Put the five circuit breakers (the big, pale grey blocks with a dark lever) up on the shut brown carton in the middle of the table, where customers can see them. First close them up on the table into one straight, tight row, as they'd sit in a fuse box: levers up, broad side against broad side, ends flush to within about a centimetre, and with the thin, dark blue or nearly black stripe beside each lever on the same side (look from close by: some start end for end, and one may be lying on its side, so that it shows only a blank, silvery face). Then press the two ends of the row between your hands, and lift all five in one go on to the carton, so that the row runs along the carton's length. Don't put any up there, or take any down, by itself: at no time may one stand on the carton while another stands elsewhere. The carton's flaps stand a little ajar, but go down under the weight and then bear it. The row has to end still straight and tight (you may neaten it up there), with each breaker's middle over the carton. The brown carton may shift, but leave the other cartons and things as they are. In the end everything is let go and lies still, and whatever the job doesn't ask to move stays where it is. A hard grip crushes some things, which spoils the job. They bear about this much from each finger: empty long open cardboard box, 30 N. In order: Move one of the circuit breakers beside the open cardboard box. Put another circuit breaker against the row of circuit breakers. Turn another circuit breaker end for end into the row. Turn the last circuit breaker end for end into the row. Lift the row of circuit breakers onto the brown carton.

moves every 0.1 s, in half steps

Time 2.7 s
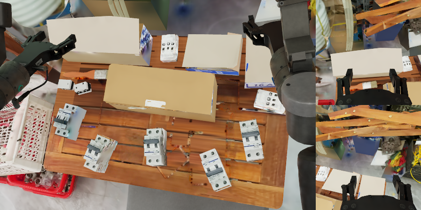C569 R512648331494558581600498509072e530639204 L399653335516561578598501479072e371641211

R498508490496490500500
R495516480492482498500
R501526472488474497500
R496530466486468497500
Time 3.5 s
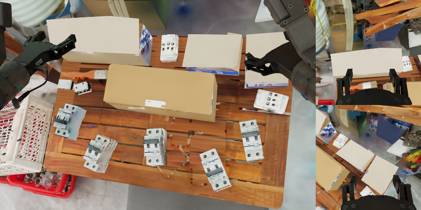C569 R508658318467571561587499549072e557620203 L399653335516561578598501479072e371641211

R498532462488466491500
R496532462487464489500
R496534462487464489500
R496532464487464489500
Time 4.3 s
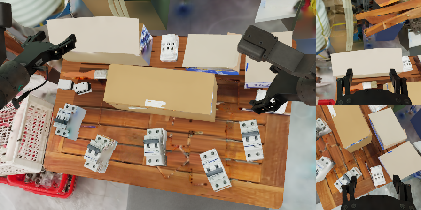C569 R505671302456586527550498587072e570603213 L399653335516561578598501479072e371641211

R496530464491464486500
R494530462493464486500
R494530464495464486500
R492530462495464486500
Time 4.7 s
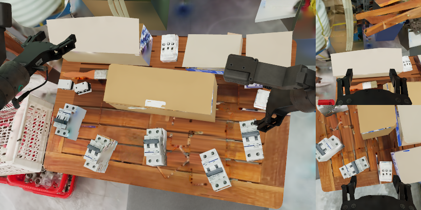C569 R505677295460590514529498596072e570602218 L399653335516561578598501479072e371641211

R492530464495466484500
R493526468495468486500
R493516478498478492500
R497514484500484492500
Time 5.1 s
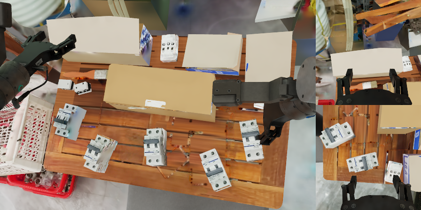C569 R504682288467594503506499600072e569603222 L399653335516561578598501479072e371641211

R497514482500484492500e503490514
R493512482500484494500e503488516
R499508488500486494500
R498504492500492496500
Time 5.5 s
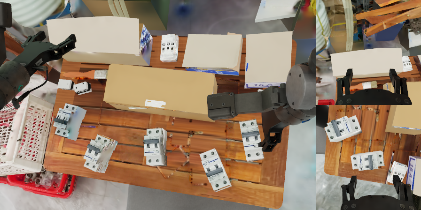C569 R503685285472596499497500600072e569602224 L399653335516561578598501479072e371641211

R496504494500492498500
R498508490500490496500
R497508488500488496500
R496506490500490496500e503488512
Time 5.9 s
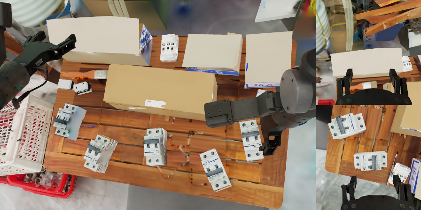C569 R503686283474597497490500599072e569602225 L399653335516561578598501479072e371641211

R496502496e504488510
hold
hold
hold
R494522496
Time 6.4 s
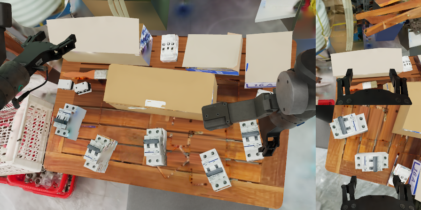C569 R502687283475597497488500599072e569602227 L399653335516561578598501479072e371641211

R488540495
R489536488
R492530492
R492530496
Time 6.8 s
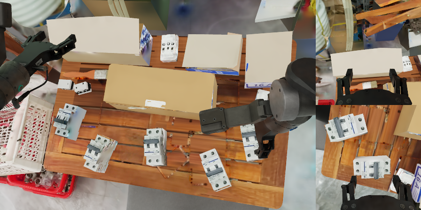C569 R500693282475597498488499599072e567605227 L399653335516561578598501479072e371641211

R492530492
R496526494
R496518494
R496516496
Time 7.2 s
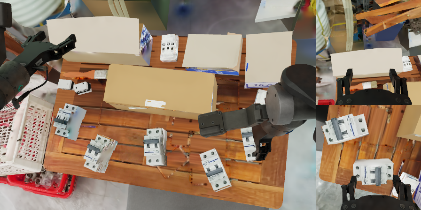C569 R499697282475597497488500599072e566607228 L399653335516561578598501479072e371641211

R496516496e500498506
R498518496e500498506
R498516500
R498512500
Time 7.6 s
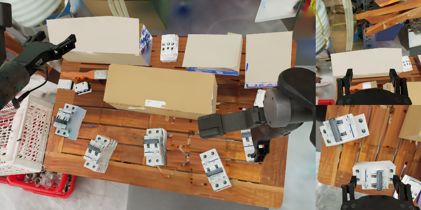C569 R498700281475597497488500599072e565607229 L399653335516561578598501479072e371641211

R498506500
R500504500
hold
hold
hold
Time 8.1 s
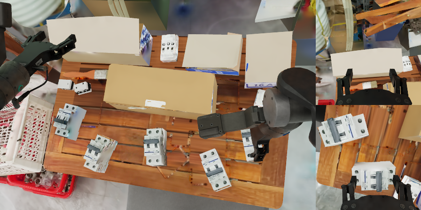C569 R498701281475597497488500599072e565607229 L399653335516561578598501479072e371641211

R500502498500500500460
R500502498500500500460
R500500498500500500460
R500500498500500500460
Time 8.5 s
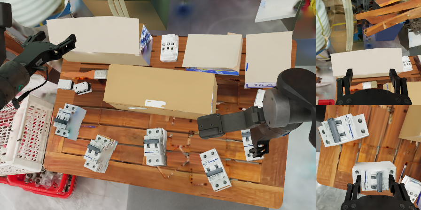C569 R498701281475597497488500599052e565607229 L399653335516561578598501479072e371641211

R500500500500500500460
R500500500500500500460
R500478498
R500456498
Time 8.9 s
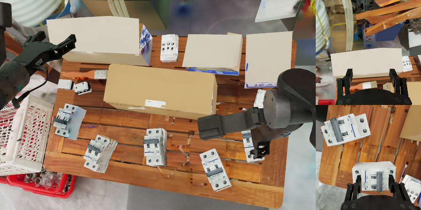C569 R499699280475597496488501599052e566606229 L399653335516561578598501479072e371641211

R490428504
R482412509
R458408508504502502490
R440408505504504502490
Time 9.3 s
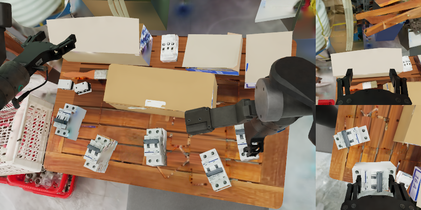C569 R494683280476597497491501600049e567603230 L399653335516561578598501479072e371641211

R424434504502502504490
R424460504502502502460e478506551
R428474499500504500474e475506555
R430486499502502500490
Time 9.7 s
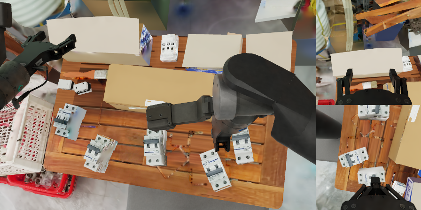C569 R479676280475597498494500600000e563605239 L399653335516561578598501479072e371641211

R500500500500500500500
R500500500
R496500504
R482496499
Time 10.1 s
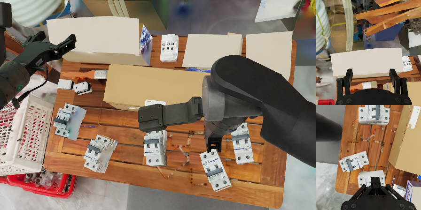C569 R477676280475597498493500600000e562606240 L399653335516561578598501479072e371641211

hold
R500496502
R526510503502500500540
R550524504502500500540
R560532499500500500540
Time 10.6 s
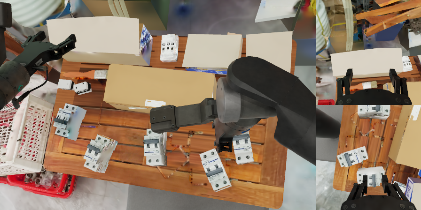C569 R482678280475597499493499600029e564604237 L399653335516561578598501479072e371641211

R554528499500500500540
R546524498500502500530
R536518498500502500517
R522512499e510484496
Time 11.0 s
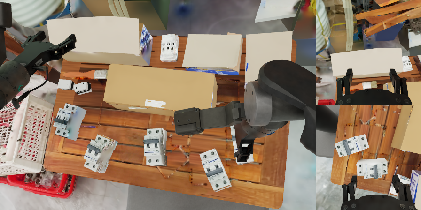C569 R491683280474597499493499600071e568601231 L399653335516561578598501479072e371641211

R518510501e508484500
R520508503
R518508503
R514506501
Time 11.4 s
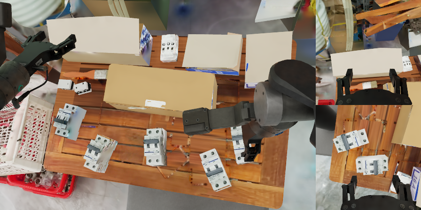C569 R494685280474597499493499600071e569599230 L399653335516561578598501479072e371641211

R514508499
R516508499
R514508499500498500500
R510506500
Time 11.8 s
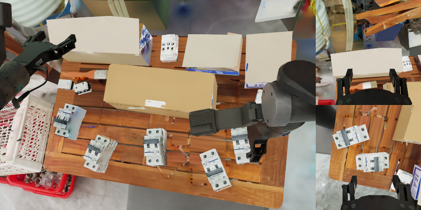C569 R497686280474597499492499600071e569598229 L399653335516561578598501479072e371641211

R506504500
hold
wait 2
R492522500
R486540501
